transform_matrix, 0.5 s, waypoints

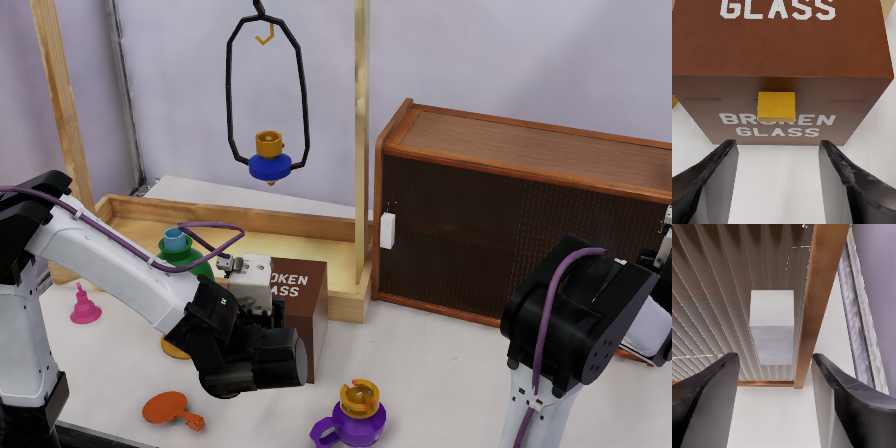R 449 -476 160, 96 -6 -27, -6 -100 -1, 42. L 214 62 139, 95 16 -27, 17 -98 1, 45. Camera -545 -301 884, 79 26 -55, 31 -95 0
right matrix: 0.265 -0.061 0.962 0.449 -0.022 -0.998 -0.057 -0.476 0.964 -0.006 -0.266 0.160; gripper: 0.042
left matrix: 0.267 0.175 0.948 0.214 0.060 -0.985 0.165 0.062 0.962 0.013 -0.273 0.139; gripper: 0.045

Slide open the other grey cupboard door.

right matrix: 0.238 -0.056 0.970 0.457 -0.010 -0.998 -0.055 -0.467 0.971 0.003 -0.238 0.172; gripper: 0.006
left matrix: 0.267 0.175 0.948 0.214 0.060 -0.985 0.165 0.062 0.962 0.012 -0.273 0.139
